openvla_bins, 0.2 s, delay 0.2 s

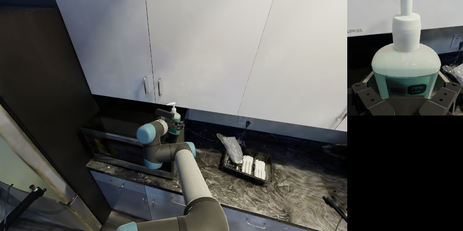R 5 30 873, 42 -16 89, 89 28 -36, 85. Camera 992, 0 -79 -62

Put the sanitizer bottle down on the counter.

128 128 128 128 128 128 135
